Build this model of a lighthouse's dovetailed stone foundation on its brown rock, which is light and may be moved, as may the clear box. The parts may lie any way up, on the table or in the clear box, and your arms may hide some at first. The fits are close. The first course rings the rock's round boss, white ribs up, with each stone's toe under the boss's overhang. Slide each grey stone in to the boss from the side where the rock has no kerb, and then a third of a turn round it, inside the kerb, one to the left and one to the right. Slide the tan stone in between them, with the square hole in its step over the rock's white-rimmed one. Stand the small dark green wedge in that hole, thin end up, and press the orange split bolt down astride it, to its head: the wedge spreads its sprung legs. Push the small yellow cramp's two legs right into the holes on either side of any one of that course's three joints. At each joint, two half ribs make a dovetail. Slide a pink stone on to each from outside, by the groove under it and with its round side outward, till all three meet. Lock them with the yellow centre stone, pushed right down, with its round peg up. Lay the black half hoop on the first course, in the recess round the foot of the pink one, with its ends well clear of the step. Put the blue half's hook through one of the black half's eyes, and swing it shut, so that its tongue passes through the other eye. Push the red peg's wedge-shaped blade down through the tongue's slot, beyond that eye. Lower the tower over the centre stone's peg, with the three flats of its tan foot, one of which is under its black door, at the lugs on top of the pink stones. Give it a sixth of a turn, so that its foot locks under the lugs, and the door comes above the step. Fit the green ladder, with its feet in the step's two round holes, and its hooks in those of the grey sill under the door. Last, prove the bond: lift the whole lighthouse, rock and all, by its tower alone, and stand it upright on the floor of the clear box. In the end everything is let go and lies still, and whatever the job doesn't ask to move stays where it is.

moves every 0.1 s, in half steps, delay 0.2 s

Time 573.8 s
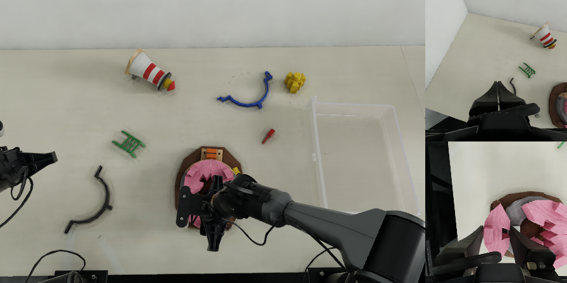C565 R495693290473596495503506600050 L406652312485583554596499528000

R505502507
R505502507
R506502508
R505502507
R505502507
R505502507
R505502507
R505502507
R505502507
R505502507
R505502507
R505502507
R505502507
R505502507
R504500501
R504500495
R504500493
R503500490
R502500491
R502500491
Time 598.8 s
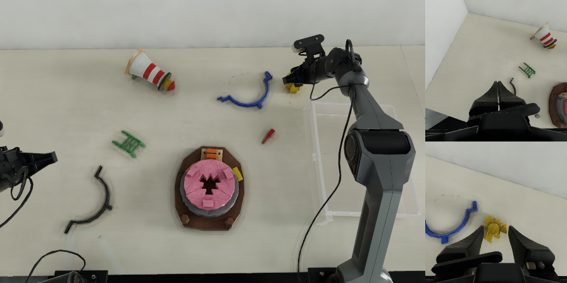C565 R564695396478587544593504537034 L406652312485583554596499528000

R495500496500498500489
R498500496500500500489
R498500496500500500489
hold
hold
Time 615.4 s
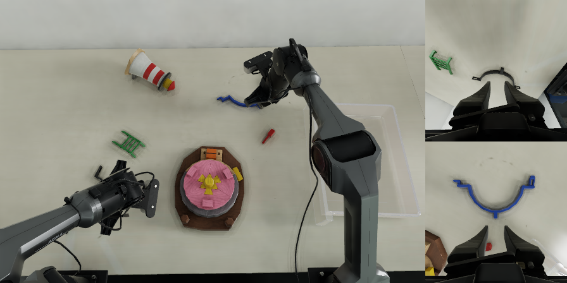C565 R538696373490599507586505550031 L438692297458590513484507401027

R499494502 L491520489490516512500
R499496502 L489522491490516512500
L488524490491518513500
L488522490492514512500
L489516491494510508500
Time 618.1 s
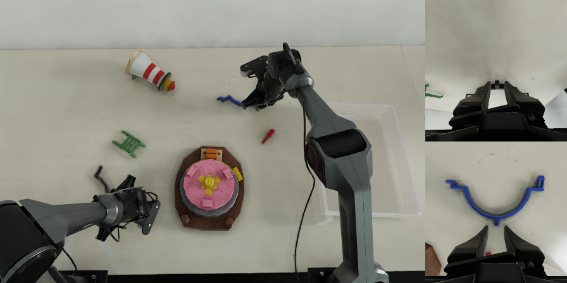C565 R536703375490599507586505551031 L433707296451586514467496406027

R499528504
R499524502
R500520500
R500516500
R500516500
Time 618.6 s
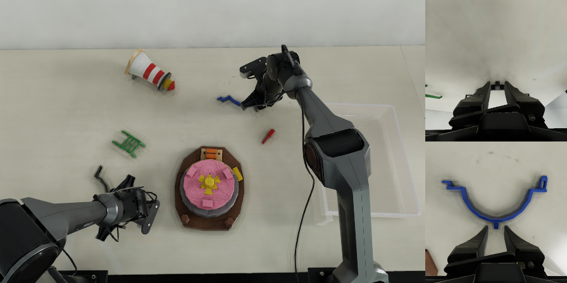C565 R536705376489599508586505551031 L433707296451586514468497405027

R500516500500502500469 L500500500501500498473
R500514500500500500469 L500500500501500498473
R500508500500500500485 L500500500500500500488
R501506498500500500493 L502500501500500500493
R501506498500500500493 L502500501500500500493
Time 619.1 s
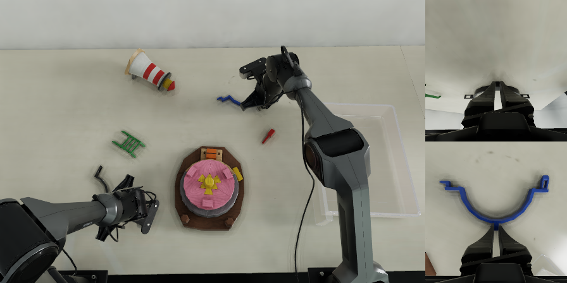C565 R536706376489599508586505551009 L433708296451586514468497405008

R500506497500500500493 L502500501500500500493
R500506497
R500504497
R500504497
R500504497
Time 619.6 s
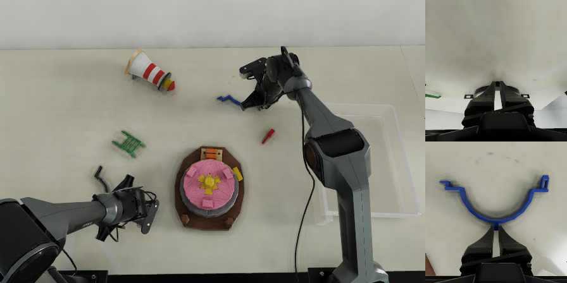C565 R536706376489599509586505551009 L433708296451586514468497405008

R500504497
R501504498
R500504497
R501504498
R501504498
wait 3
R501502498497500500514
R501502498497500500509
R501500498498500499505
R499488502
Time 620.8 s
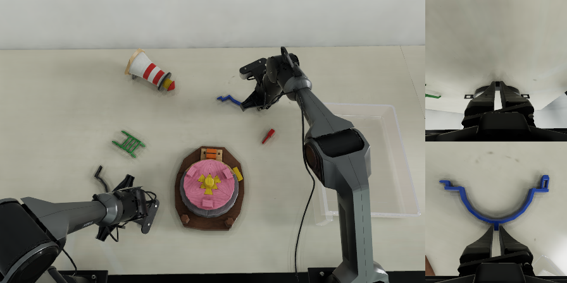C565 R536708376489599508586505551018 L433708296451586514468497405008

R499488502
R500488503
R500492503
R499494504
R499498504
R499500504
R499500504
hold
R500500503502500501483
R500500503502500501483
R500500503502500501492
R499500502502500501493
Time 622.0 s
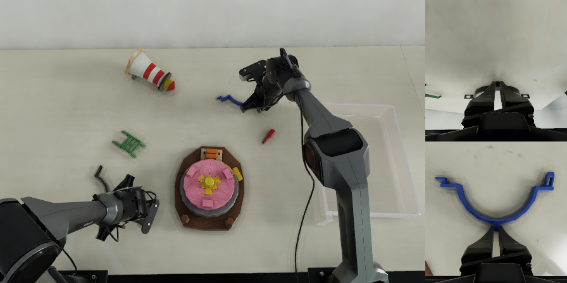C565 R536708376489599508586505551009 L433708296451586514468497405008

R499500502502500501493
hold
hold
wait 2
R499482502 L506474505503504497493
R499464502 L514446512507508495493
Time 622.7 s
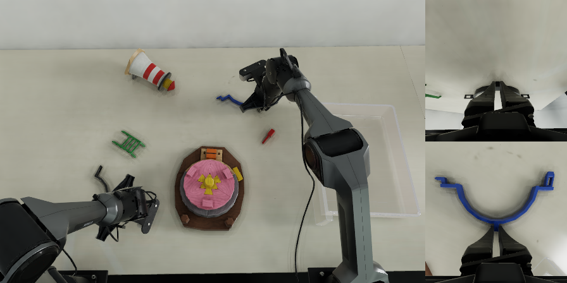C565 R536708376489599508586505551009 L433708296451586514468497405008

R501446493501488498493 L526422512508522491493
R500430484504478498493 L535410509506534490493
R503424469504466498493 L540420500502542491493
R506428456503460497493 L541434495501546493493
R507436446500456497493 L540450490498548496493
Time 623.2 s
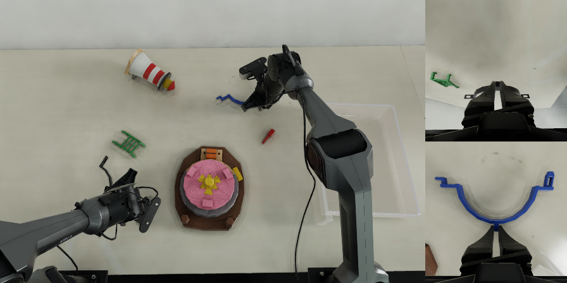C565 R536700374489599508581504559009 L438695299460588525453503412008

R508442438500454497493 L540458490498550496493
R509448434500454497493 L542466488500550497493
R510452430500454497493 L543470487500550497493
R511458428500454497493 L541474485501550498493
R513462427500454497493 L541476485501550498493
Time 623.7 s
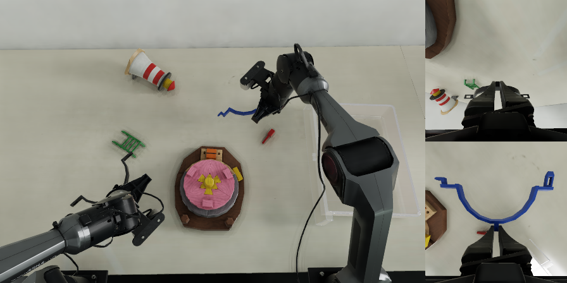C565 R538690359488599503556504583009 L446687297473590536424503435008

R512466424500454500493 L544480485503550497493
R512470424500454500493 L546484484503550497493
R512474424502452501493 L544488482503550500493
R512478424502454501493 L542490481503552500493
R512486424502454501493 L541492480504552501493
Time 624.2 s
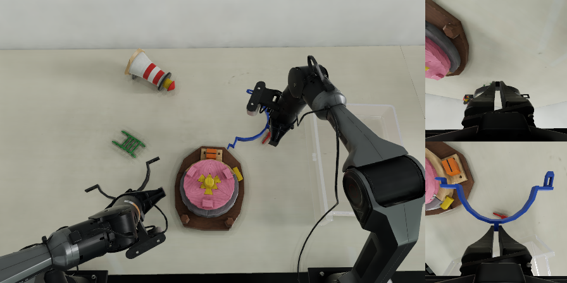C565 R540686344489599497529506596009 L454684295485589542408503461008

R512490424503456503493 L541494480504552501493
R510502435503462503493 L542496478504552501493
R510510445503468503493 L542496478507552501493
R505506470504482501493 L542498478509552502493
R501498490504492501493 L542500478509552502493
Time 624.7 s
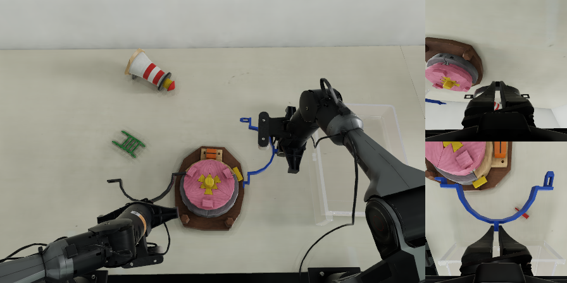C565 R543686328489599493500507600009 L462684291500589546400502496008

R499490502 L542502478509552502493
R499490504 L544506477509552502493
R500490503 L544512477509552502493
R500490503 L545516475509554502493
R499492502 L541528480507548504493
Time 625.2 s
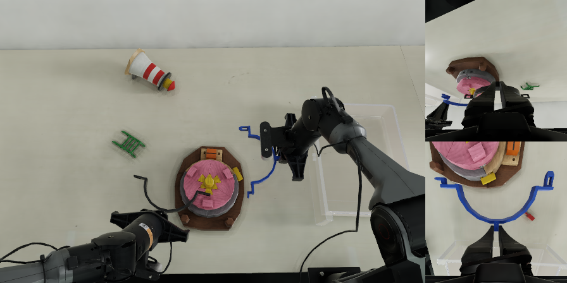C565 R543687326489599494497506600009 L472685287516587547406500533008

R499494502 L536534483505542504493
L523528488503528503493
L517526496502518501493
L512524505502510501493
L509524508500506500493
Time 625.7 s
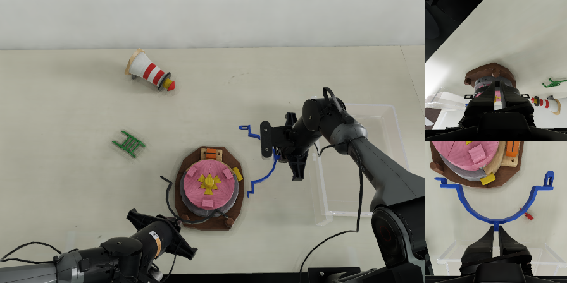C565 R543686326488599495497505600009 L477690286525586544415498552008

L506520508
L505516510
L505514510
L505512512
L508510512
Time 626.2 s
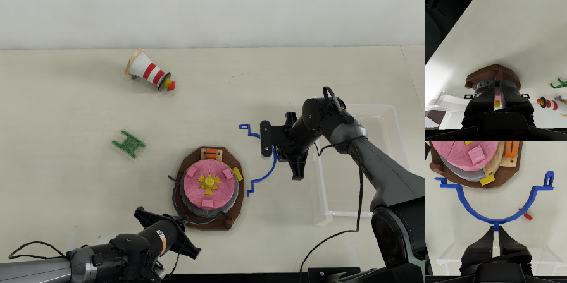C565 R543686327488599495497505600009 L479693287526586544416497554008

L506506508
L506500505
L506496502
L506496502
L506496502
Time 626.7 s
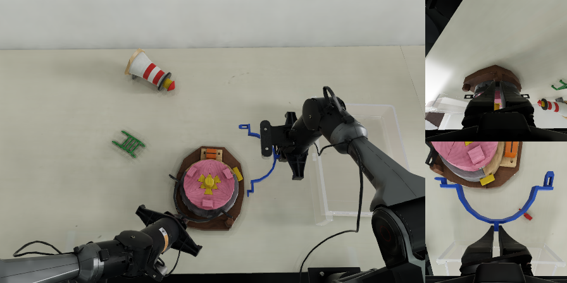C565 R543686327488599495497505600009 L480695289525587543416497554008

L506496502
L506498502
L503498503
hold
hold
hold
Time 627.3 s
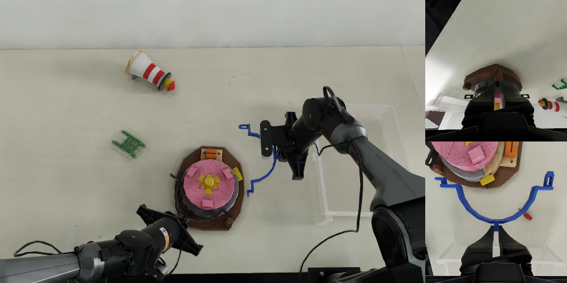C565 R543686327488599495497505600009 L480695289526586544416498554008

hold
L502506504500502500493
L505510507
L503510505
L505508507502502501493
L507504511
L507504511
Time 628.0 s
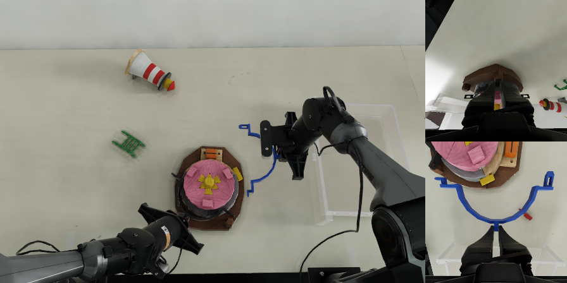C565 R543686327488599495497505600009 L481696290526586543417497555008

L508502509
L508502509
L505500507
hold
hold
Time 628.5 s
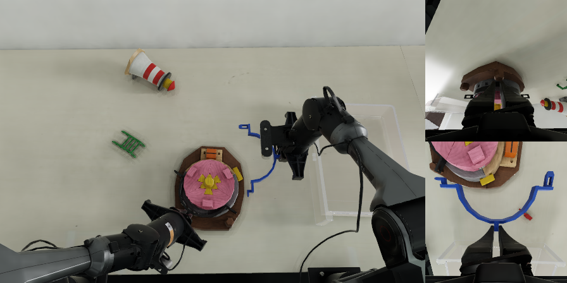C565 R543686327488599495497505600009 L483696292526586544417497555008

hold
hold
L500502503
L502502507
L505502510
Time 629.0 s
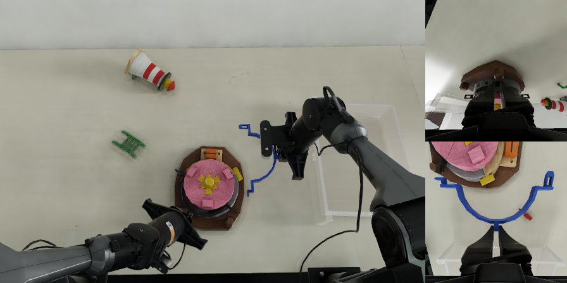C565 R543686327488599495497505600009 L483697292526586544417497556008

L508502509
L508502509
L508502509
L508502509
L508502509
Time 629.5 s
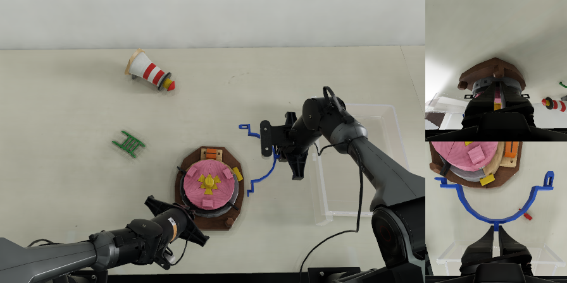C565 R543686327488599495497505600009 L484697295526586544417496556008

L503502505
hold
hold
hold
R493516499 L500502500500500500514
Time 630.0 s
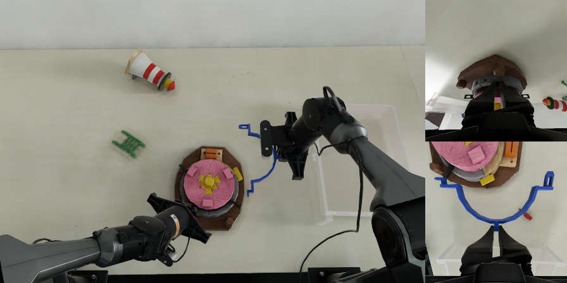C565 R543686327488599495497505600009 L485697296526586544417497556008

R486530498
R488528498 L500502500500500500496
R490536497496502499493 L500498500500500500489
R491536495
R492532494
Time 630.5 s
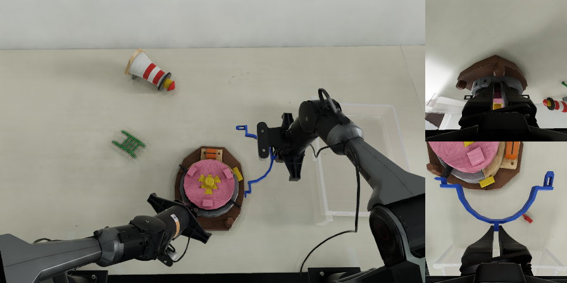C565 R541689327488599495496504600009 L485697296526586544417497556009

R492530494 L502498501
R494528495 L502498504
R494530495 L502498504
R495526493 L502498504
R494524495 L502498504
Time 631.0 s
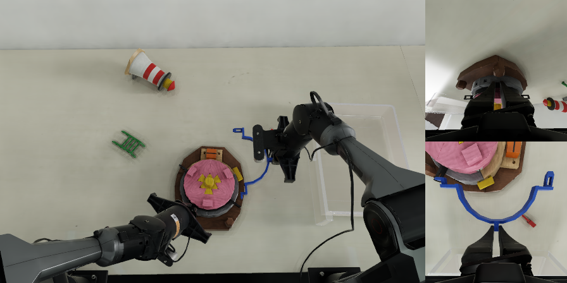C565 R539692327488599495496505600009 L485697296526586544417497556009

R494524495 L502498504
R494526495 L502498504
R497522495 L502498504
R500518494 L502498504
R501514493 L503498503
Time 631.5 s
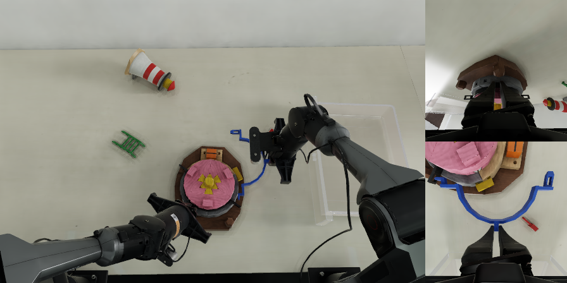C565 R538694327488599495496505600009 L485697296526586543417497556009

R501512493
R502514494
R501510496
R501506498
hold
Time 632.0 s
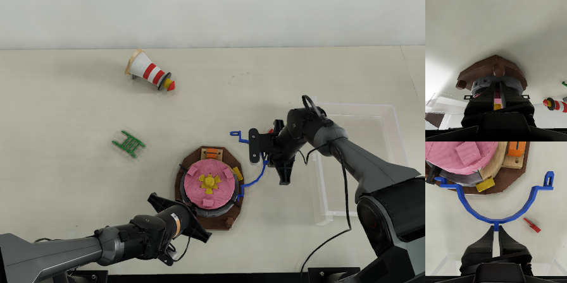C565 R538696326488599494497506600009 L485697296526586543417497556009

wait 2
R500500497502502501492
R500500494
R500500494
R498498496
R497494500
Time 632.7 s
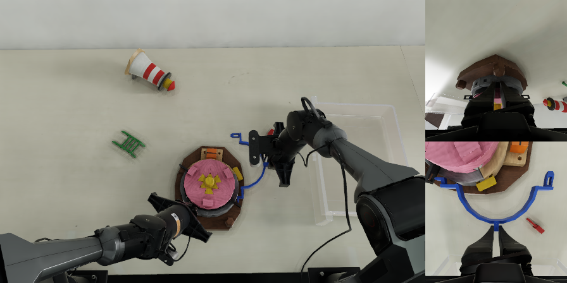C565 R538697325488599493498507600009 L485697296526586543417497556009

R496492502
R497492503
R497492503
R499494502
R499496502
hold
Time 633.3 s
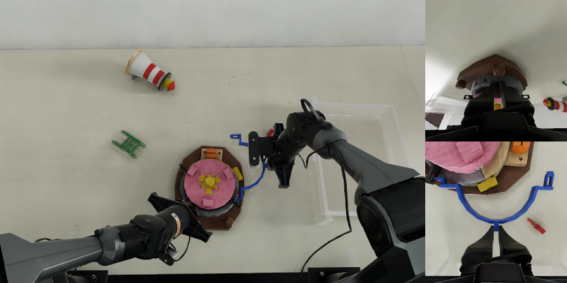C565 R538697325488599494498506600009 L485697296526586544417497556009

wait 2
R500500497
R500500494
R498500490
R499500489
R499500489
R501500490
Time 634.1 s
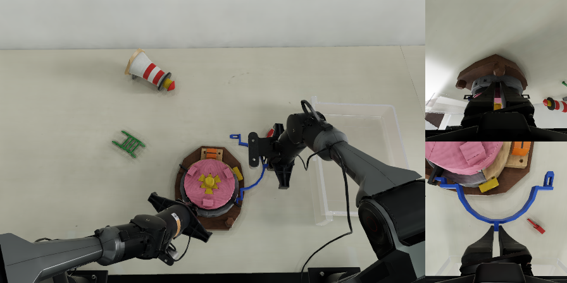C565 R537696324488599495498505600009 L485697296526586544417497556009

R501500490
R501500490
R498502490
R498502490500496500492
R498502493
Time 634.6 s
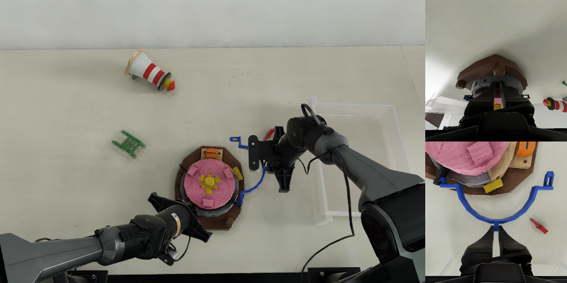C565 R537696322488599495498505600009 L485697296526586544417497556009

hold
hold
hold
hold
R499500502498494499492
R495500503498492499492
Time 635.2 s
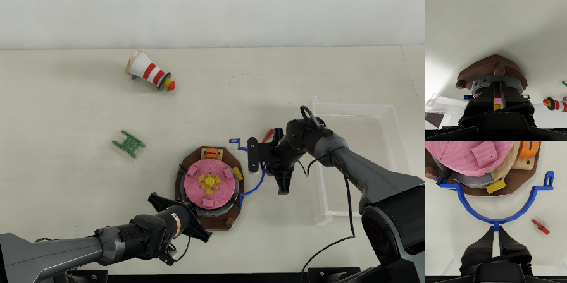C565 R537696321488599495497505600009 L485697296526586544417497556009

R491500508498486499492
R487500512500482497492
R484500513498478499492
R485502511497476497492
R484502510497476497493
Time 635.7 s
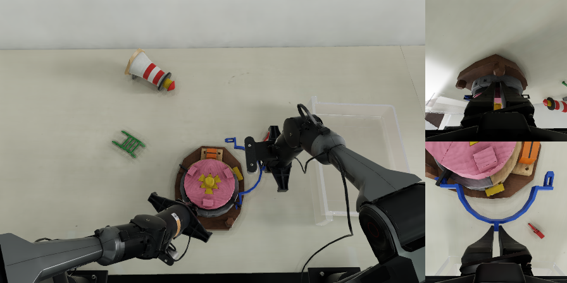C565 R534696323488599495488503599009 L485697296526586544417497556009

R482502508497476497493
R481502507497476497493
R481502507497474497492
R479502509495474496492
R479502509495474496493
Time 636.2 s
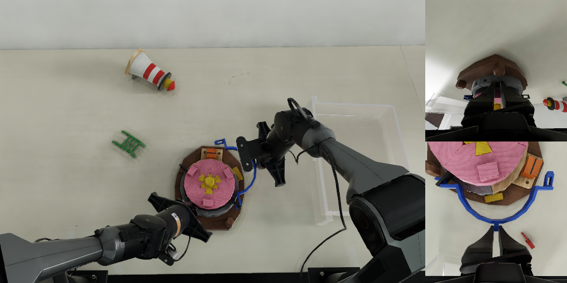C565 R530696326489599494473503596009 L485697296526586544417497556009

R479502509497474497493
R481502507498472496493
R479502506498472496493
R479502506497472495493
R478502505495472496492
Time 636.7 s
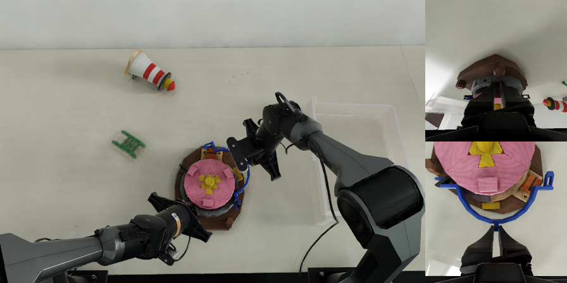C565 R524696328490599492456503590009 L485697296526586544417497556009

R476502503495470496492
R476502503498472496493
R479502503498474496492
R483502501498478496493
R486502501498480496493
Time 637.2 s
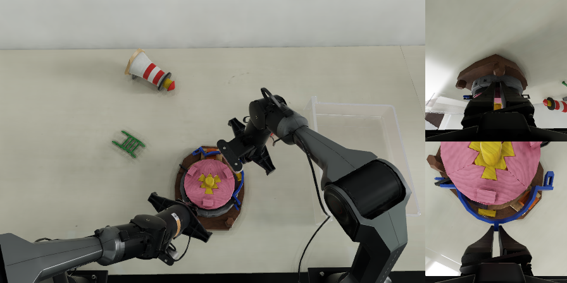C565 R518696329492599490439503579009 L485697296526586544417497556009

R489502501498482496493
R489502501497482497493
R489502501497484497493
R494502500498488496493
R498502499498494496493
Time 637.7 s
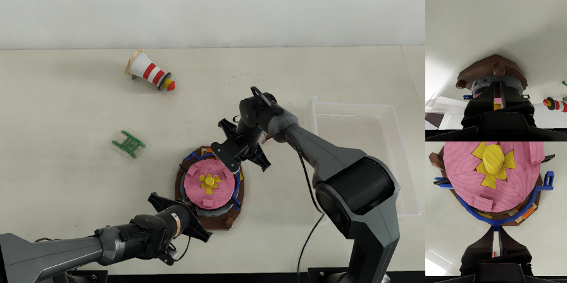C565 R515696329494599489430503572009 L485697296526586544417497556009

hold
R503504500
R503504500
R503502500
R504502501
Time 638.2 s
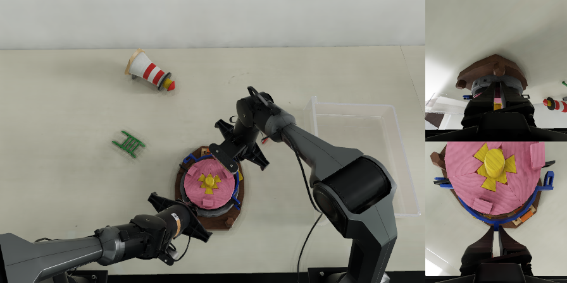C565 R514696329494599489429504570009 L485697296526586544417497556009

hold
hold
hold
hold
hold
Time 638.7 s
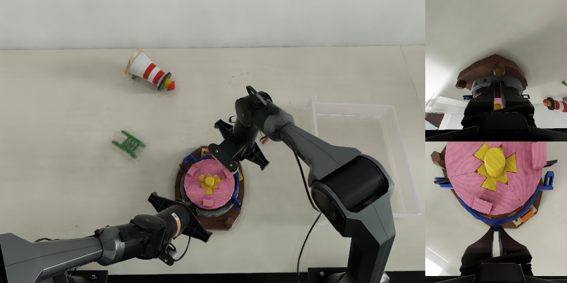C565 R514696329495599488428505570009 L485697296526586544417497556009

hold
R498500499500498500493
R495500496498494499493
R494502498498492499493
R494502498498492499493
R494500498500494500493
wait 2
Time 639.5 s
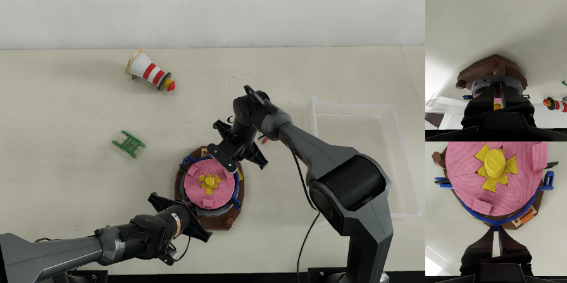C565 R513696329496599487427506568009 L485697296526586544417497556009

hold
hold
R503500497
R503500497500496500492
R498500496500494500493
R495502496500492500493
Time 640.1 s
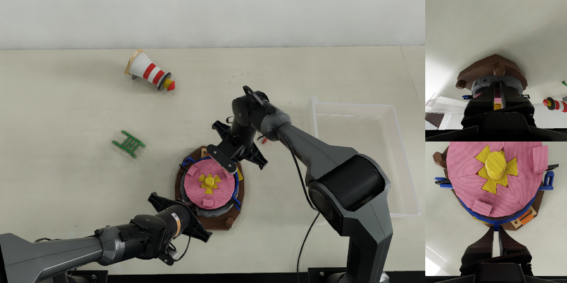C565 R513696329496599488426506567009 L485697296526586544417497556009

R494502495500490500493
R491500495500490500493
R490500497500490500493
R488500498498490499493
R488500498498490499492
